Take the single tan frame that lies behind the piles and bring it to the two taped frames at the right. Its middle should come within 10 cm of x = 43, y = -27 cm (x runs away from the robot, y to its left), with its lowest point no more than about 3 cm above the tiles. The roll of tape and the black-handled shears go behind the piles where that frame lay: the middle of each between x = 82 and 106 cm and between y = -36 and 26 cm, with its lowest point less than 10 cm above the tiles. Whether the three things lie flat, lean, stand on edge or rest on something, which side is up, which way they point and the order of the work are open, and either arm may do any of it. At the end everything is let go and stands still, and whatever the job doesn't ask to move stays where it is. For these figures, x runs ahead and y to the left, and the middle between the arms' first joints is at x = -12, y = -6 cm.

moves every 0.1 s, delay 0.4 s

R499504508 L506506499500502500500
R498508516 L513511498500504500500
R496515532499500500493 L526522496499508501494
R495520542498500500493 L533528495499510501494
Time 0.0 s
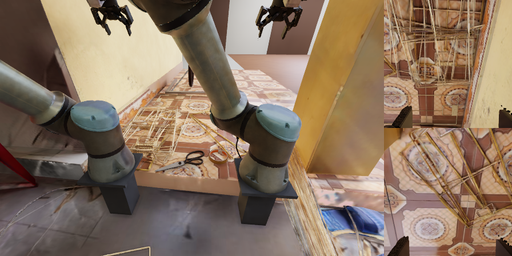C530 R581505443501589546400497507087 L421503454502588548400499506088

R492527556497500500487 L544538493498514501488
R492530562497500500493 L550543492498516501493
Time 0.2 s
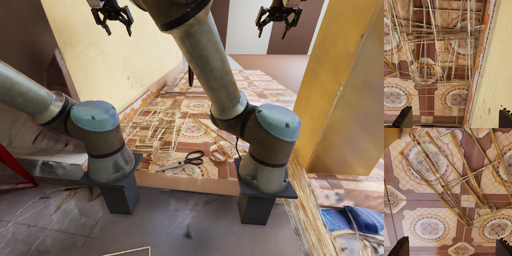C530 R580506445501589547400497507087 L422505454503588548400499507088

R491531568497499500487 L556547491498518501488
R492531568497499500493 L556548491498518501493
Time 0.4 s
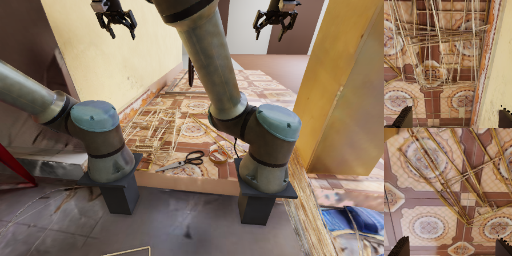C530 R580509451501589546400497507083 L427509453505588547401499512085

R491531568498500499487 L555548491498518501487
R491531568498500499493 L555548490498518501493
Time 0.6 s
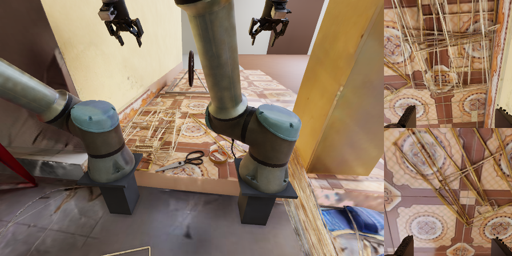C530 R578514461501590544400497507077 L435516452508589545402498521078

R491531568498500499487 L556548490498518501488
R492531568497500500493 L556548491498518501494
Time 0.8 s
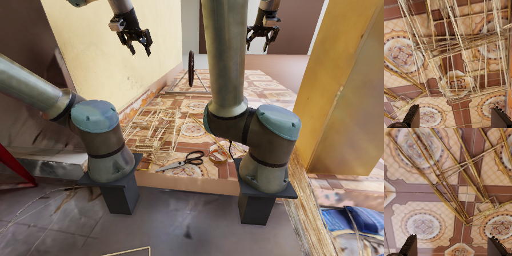C530 R576520473500591542400498506070 L445524451513589543405498532072

R492531568497500500487 L556549491498518502488
R491532568497500500493 L555549490498518502493
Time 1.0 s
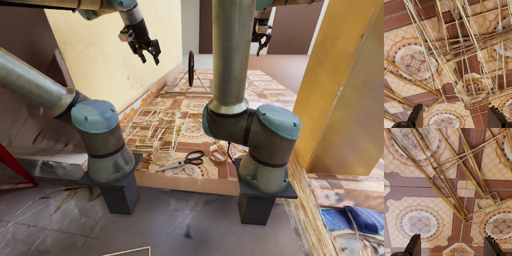C530 R574526486501591541400498506063 L455533449517590540409498542065

R491531567498499500487 L555549490498517502487
R491531566498500500493 L555549490498517501493
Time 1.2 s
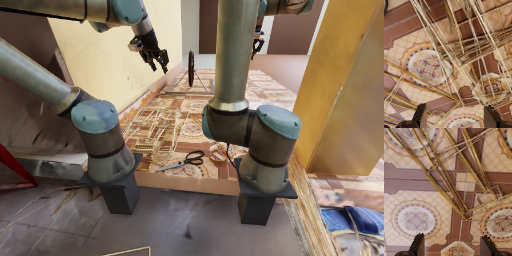C530 R573532498501592539400499506057 L465542448521590537415498552059

R493526557498500500490 L555549489498518501487
R494522548 L554549488498519501494
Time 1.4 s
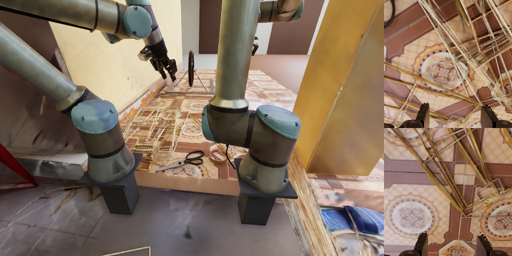C530 R571537510501593538400499506050 L475551446524591533421498561053

R496515531498500500495 L552550485498520502486
R497511522 L551551482498521502492
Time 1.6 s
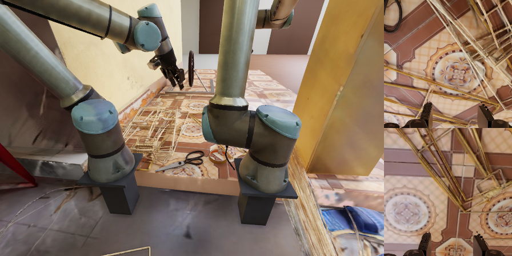C530 R569543523501593536400499506043 L485560445526592530428498570046

R499504510 L547552475498515501492
R500502505 L543553471499508501500
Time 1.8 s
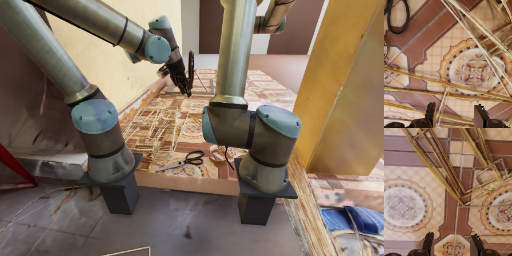C530 R568548533501594535400499506038 L496568443529592525436499577040

R500500500 L535552463
L530552459
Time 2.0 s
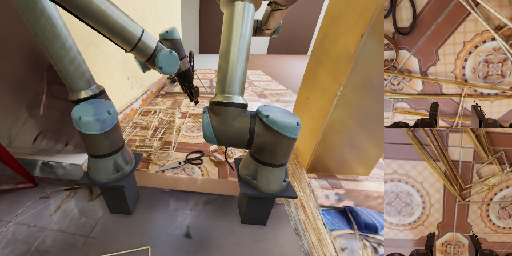C530 R567551538501594534400499506036 L505577441531593521447499585032

L523552456
L520553458
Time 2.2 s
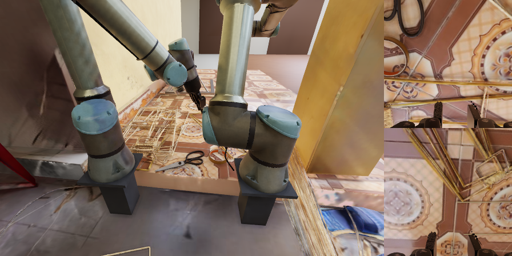C530 R566552540501594534400499506035 L514587437532593516455500589028

L512551468
L507548477
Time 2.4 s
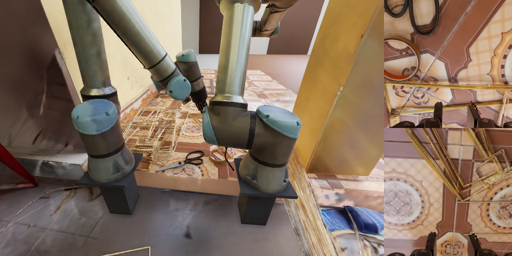C530 R566552540501594534400499506035 L520596430532593516456500590028

L502537489
L501528493
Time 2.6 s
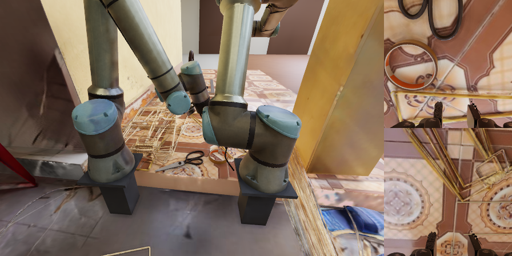C530 R566552540501594534400499506035 L525606422532593516456500590028

L500514498
L500506498
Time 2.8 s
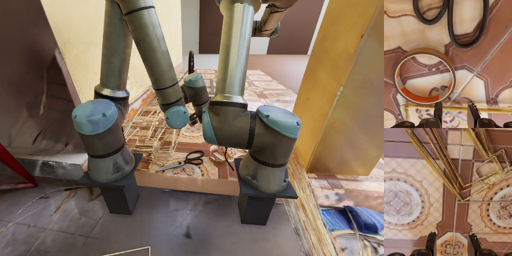C530 R566552540501594534400499506035 L527615416532593516456500590028

hold
hold
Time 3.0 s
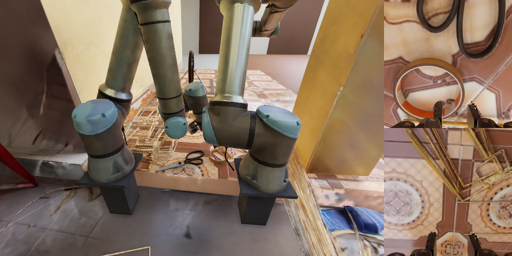C530 R566552540501594534400499506035 L528622415532593516456500590028

hold
hold
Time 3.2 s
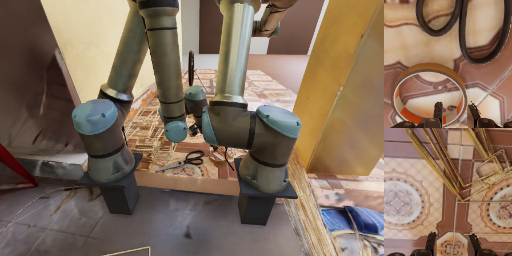C530 R566552540501594534400499506035 L528624414532593516456500590028

L501506506
L502512511
L502516513
L502514510
L501512506
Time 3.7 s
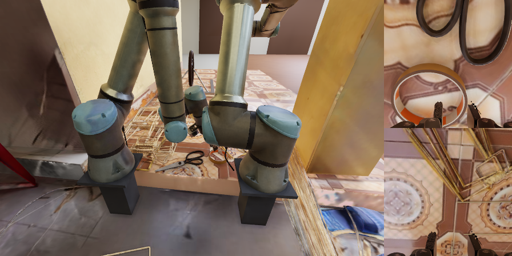C530 R566552540501594534400499506035 L528624414532593516456500590028

L500510503
L499509500
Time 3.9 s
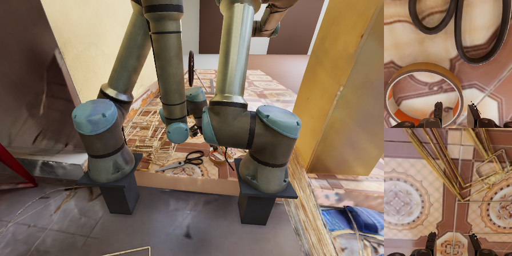C530 R566552540501594534400499506035 L528627416532593516455500590028

L500509500
L500506500500500500472
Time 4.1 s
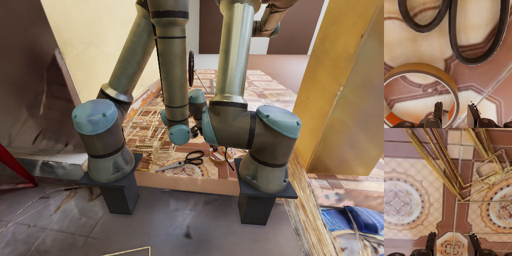C530 R566552540501594534400499506035 L528629418532593516455500590028

L500503500500500500472
L500501500500500500473
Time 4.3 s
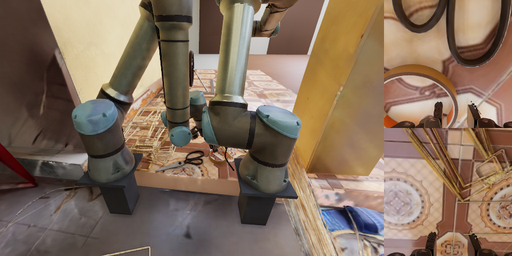C530 R566552540501594534400499506035 L528631418532593516455500590028

L500501500500500500489
L500501500500500500495
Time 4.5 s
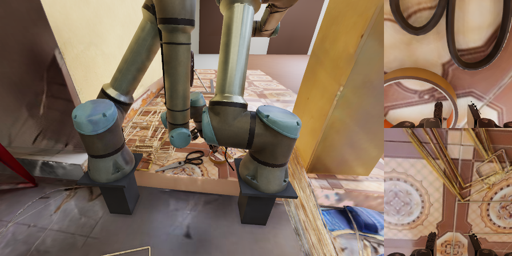C530 R566552540501594534400499506035 L528632418532593516455500590027

L500501500500500500495
L500501500500500500495
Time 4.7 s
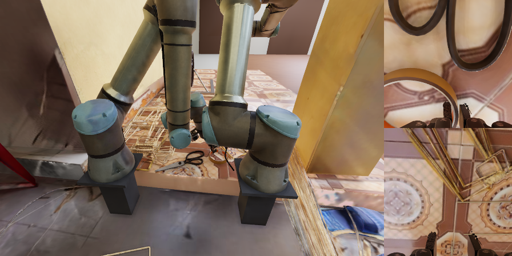C530 R566552540501594534400499506035 L528633418532593516455500590008

hold
L499491500
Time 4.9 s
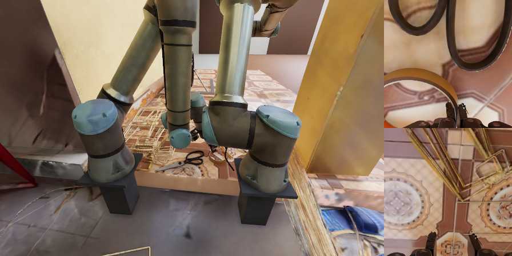C530 R566552540501594534400499506035 L528633418532593516455500590006

L499482500
R493505504 L500464501
R487509507 L500455501
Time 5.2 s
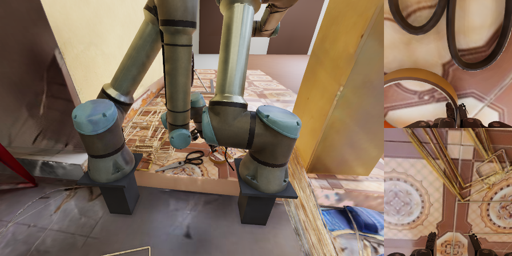C530 R566552540501594534400499506035 L528633418532593516455500590006

R475519514 L496440505
R468525519499500500500 L491435509
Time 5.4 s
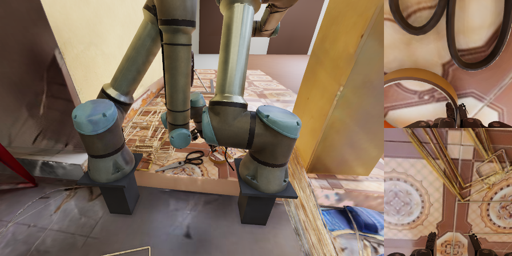C530 R566552540501594534400499506035 L528631418532593516455500590006

R456534525 L482433519500496500495
R451538528498500500500 L476438526500492500495
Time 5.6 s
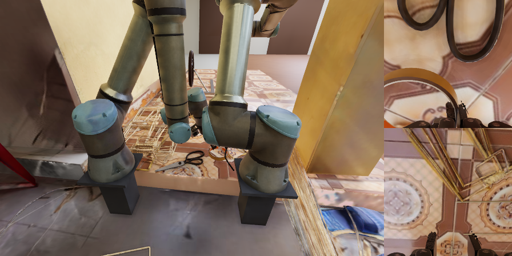C530 R565552541501594534400499506035 L528625418532593516455500590006

R447542530 L467447536500487499495
R447541530498500500500 L463454541500485499495
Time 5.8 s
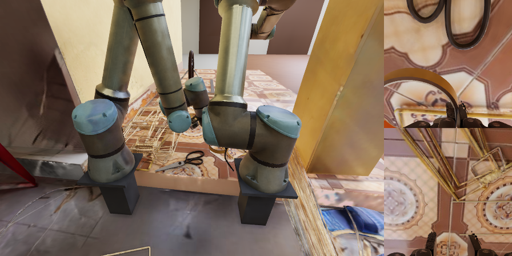C530 R560556543501594534400499506035 L527614419532593516455500589006

R446542530 L457462546500483500495
R446541530498500500500 L456465547500484500495
